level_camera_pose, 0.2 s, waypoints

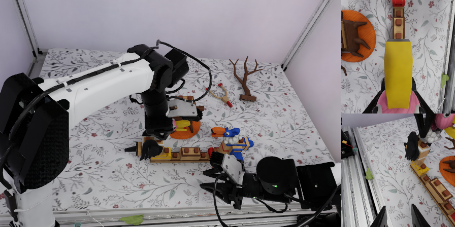R 181 565 253, -77 56 30, 36 -1 93, 35. L 60 539 377, 25 97 1, 8 -1 -100, 42. Camera 699, 12 77 63, 99 -15 0
R545641313423556530536499593035 L515635344525597501508499400042

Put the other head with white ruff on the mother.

R545641313422556529535500594035 L515637344526597502509500400030
